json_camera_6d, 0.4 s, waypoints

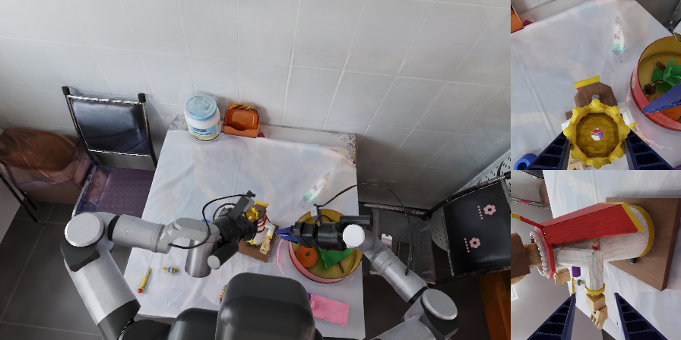R 91 228 1130, -79 1 62, 51 59 63, 39. L -17 148 1025, 42 -19 89, 80 53 -27, 48. Camera 1264, 2 -49 -87
{"right": {"position": [0.091, 0.228, 1.130], "rotation": [0.357, -0.809, 0.467, 0.506, 0.588, 0.631], "gripper": 0.039}, "left": {"position": [-0.017, 0.148, 1.025], "rotation": [0.419, -0.827, -0.373, 0.803, 0.530, -0.273], "gripper": 0.048}}

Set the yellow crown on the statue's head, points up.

{"right": {"position": [0.091, 0.228, 1.130], "rotation": [0.357, -0.809, 0.467, 0.506, 0.588, 0.631], "gripper": 0.038}, "left": {"position": [0.008, 0.119, 1.045], "rotation": [0.416, -0.828, -0.376, 0.803, 0.529, -0.275], "gripper": 0.041}}
